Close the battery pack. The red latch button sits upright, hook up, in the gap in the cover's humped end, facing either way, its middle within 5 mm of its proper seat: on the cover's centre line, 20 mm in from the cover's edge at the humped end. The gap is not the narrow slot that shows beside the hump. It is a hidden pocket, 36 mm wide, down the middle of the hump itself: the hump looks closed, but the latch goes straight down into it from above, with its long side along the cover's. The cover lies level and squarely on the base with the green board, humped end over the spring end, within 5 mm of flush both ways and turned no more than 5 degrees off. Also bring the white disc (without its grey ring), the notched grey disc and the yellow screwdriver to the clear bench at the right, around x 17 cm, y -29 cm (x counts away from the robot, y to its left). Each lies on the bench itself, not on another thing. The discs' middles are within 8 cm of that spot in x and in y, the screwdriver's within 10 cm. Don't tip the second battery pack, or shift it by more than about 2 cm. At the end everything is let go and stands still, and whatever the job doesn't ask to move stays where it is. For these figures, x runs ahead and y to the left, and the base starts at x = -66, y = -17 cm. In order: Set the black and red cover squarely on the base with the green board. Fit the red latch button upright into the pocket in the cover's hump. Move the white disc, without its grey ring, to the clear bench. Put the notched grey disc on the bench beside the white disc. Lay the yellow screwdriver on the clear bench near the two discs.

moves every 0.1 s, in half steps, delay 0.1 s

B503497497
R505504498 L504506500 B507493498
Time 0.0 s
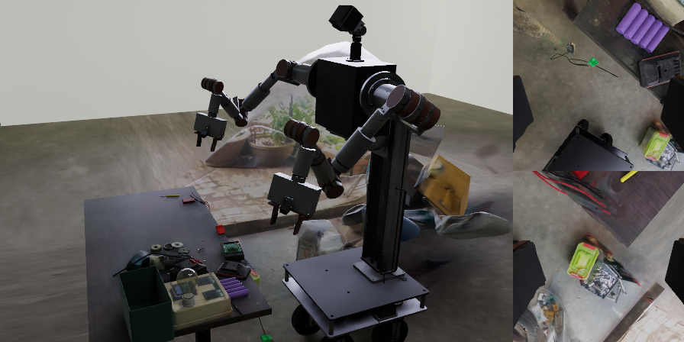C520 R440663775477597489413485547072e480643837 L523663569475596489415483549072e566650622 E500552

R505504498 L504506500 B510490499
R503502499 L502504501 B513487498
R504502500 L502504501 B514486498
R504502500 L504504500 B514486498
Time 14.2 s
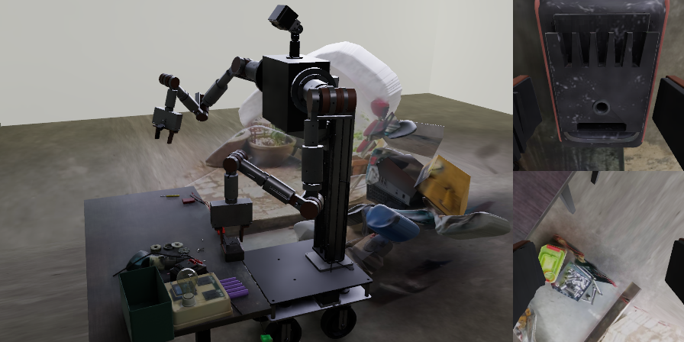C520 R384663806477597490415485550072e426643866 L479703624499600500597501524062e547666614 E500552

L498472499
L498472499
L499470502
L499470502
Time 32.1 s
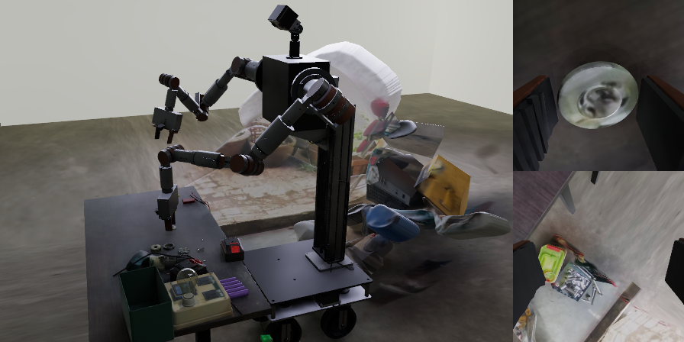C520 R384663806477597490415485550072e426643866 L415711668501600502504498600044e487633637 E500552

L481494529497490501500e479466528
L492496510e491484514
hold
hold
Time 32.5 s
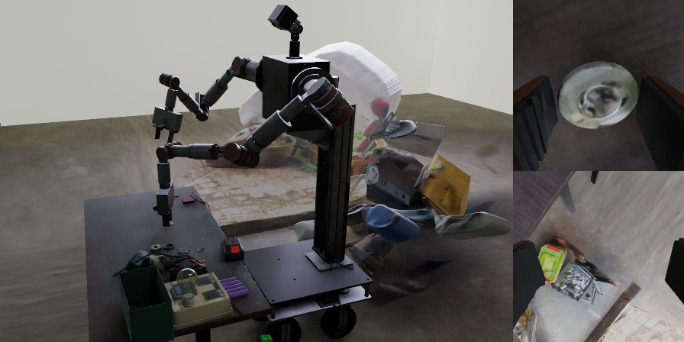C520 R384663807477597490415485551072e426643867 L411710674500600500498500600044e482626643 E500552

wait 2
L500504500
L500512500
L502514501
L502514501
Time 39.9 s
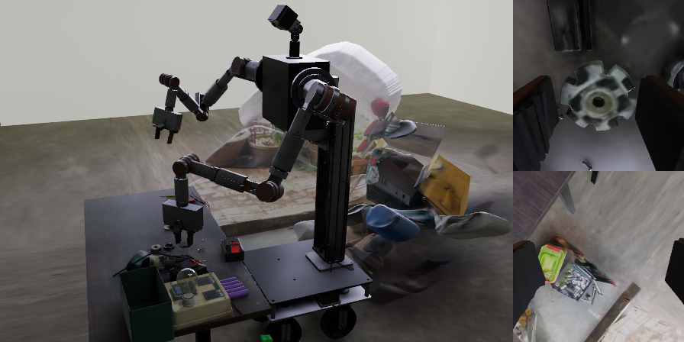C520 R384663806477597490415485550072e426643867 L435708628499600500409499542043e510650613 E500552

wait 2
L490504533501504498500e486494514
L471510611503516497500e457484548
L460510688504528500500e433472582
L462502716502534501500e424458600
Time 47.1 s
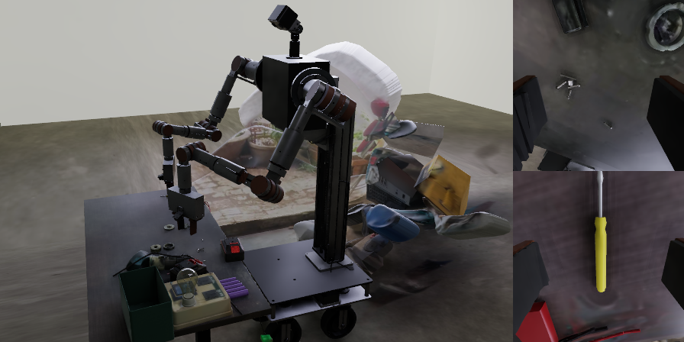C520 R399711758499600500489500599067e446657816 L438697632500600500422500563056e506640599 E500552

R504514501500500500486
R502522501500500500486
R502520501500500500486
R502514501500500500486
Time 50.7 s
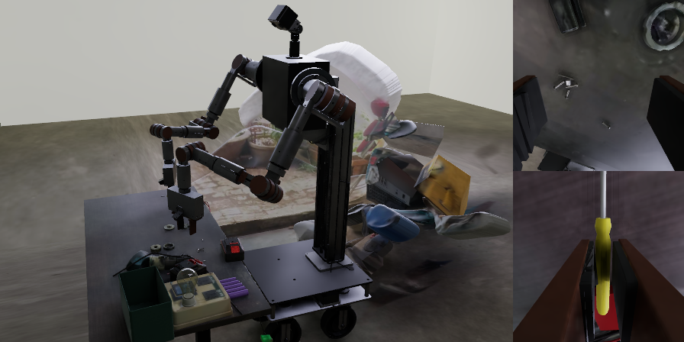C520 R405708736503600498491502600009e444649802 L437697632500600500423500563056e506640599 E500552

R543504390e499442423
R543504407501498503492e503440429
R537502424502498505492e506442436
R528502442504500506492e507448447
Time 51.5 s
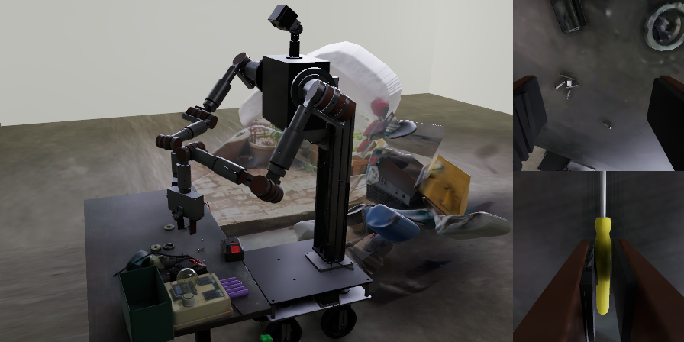C520 R419711705500600499489501599009e445630779 L438697632500600500422500563056e506640599 E500552

hold
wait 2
R500506500
R500512500
R500512500
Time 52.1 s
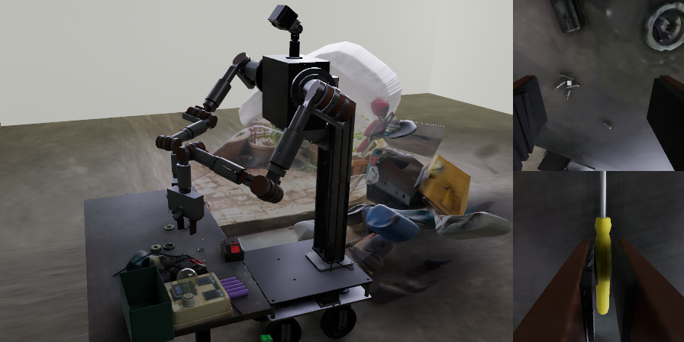C520 R418712706500600499490501599009e445630778 L438697632500600500422500563056e506640599 E500552

R500514500
R500514500
R500510500
R500506500e495488496
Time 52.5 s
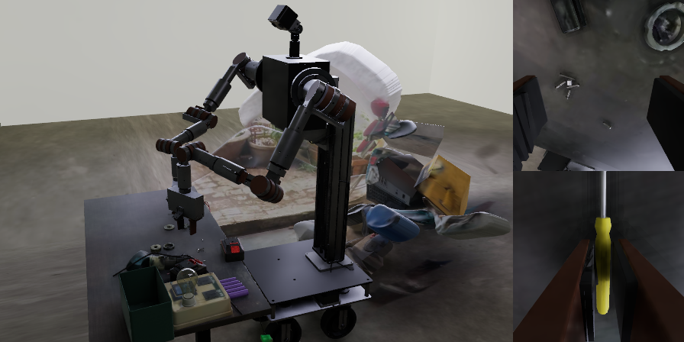C520 R418715706500600500490500599009e445629778 L438697632500600500422500563056e506640599 E500552

R500504500e493488495
R497500501502500501522
R500498500502500501522
R500498500500500500508
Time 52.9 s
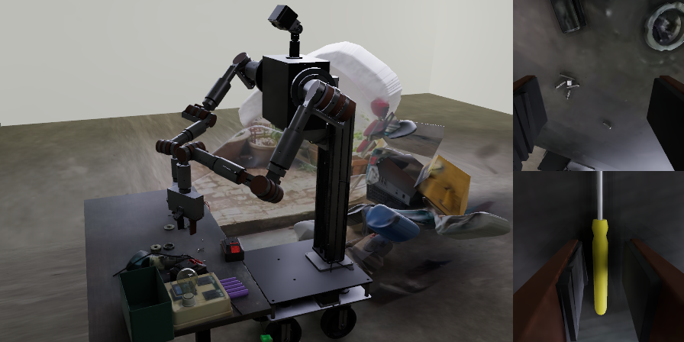C520 R418716706500600500490500599026e444628777 L438697632500600500422500563056e506640599 E500552

hold
hold
hold
R500488500
R498476499
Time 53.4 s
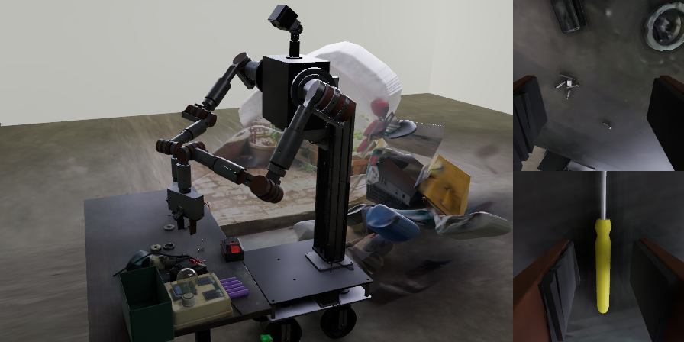C520 R418715705500600500489500599030e444628777 L438697632500600500422500563056e506640599 E500552

R499472497
R500472500
R500472500
R498474499
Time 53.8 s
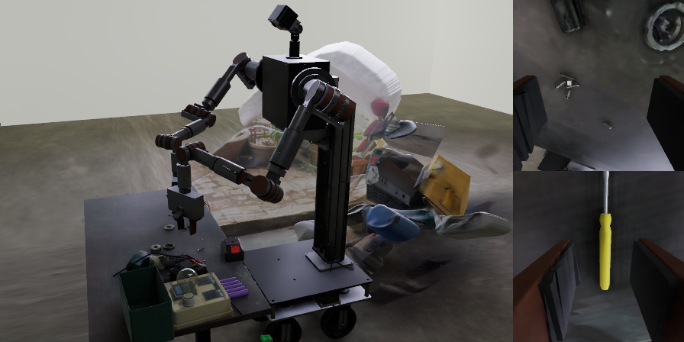C520 R418709705500600500489500599030e443628778 L438697632500600500422500563056e506640599 E500552

R500474500
R500472500
R498474499
R498472499e483490504
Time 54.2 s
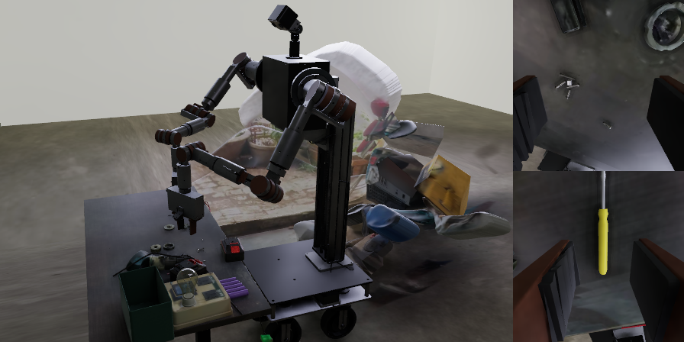C520 R419704705500600500489500599030e442628779 L438697632500600500422500563056e506640599 E500552

R500472500e483488506
R496474500
R498486499
R500496500
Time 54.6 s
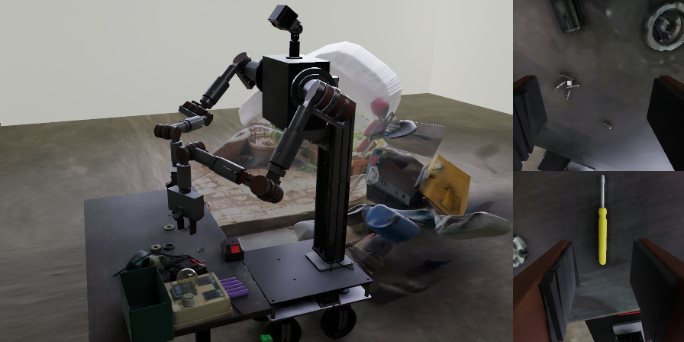C520 R419699705500600500489500599030e440627780 L438697632500600500422500563056e506640599 E500552

hold
hold
hold
hold
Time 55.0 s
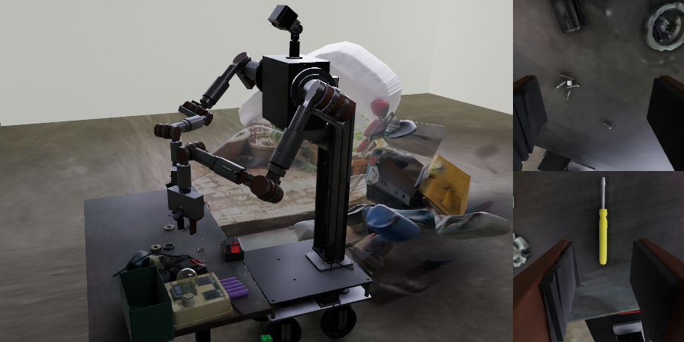C520 R419698705500600500489500599030e440627780 L438697632500600500422500563056e506640599 E500552

hold
hold
hold
hold
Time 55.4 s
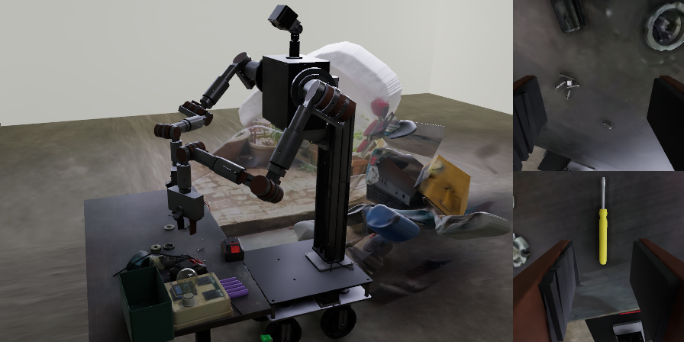C520 R419698705500600500489500599030e440627780 L438697632500600500422500563056e506640599 E500552

hold
hold
hold
hold
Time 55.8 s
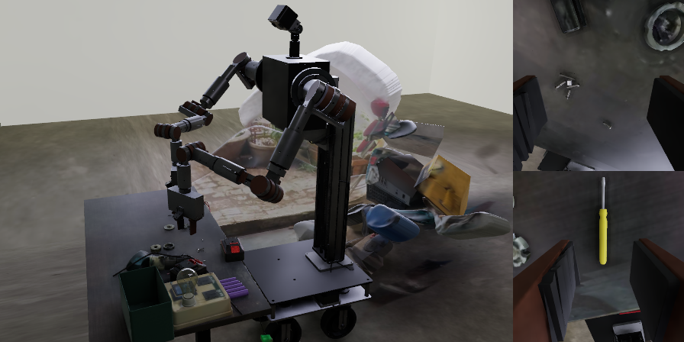C520 R419698705500600500489500599030e440627780 L438697632500600500422500563056e506640599 E500552

hold
hold
hold
hold
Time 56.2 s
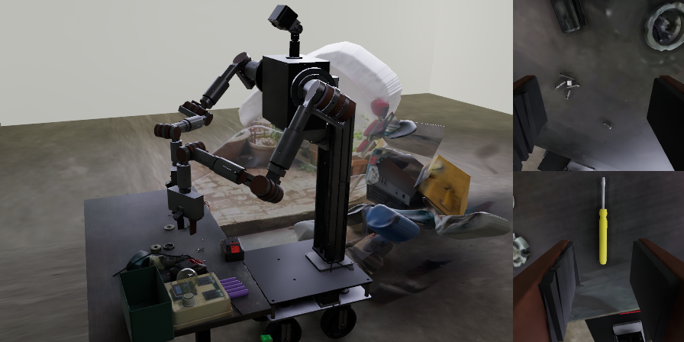C520 R419698705500600500489500599030e440627780 L438697632500600500422500563056e506640599 E500552

done
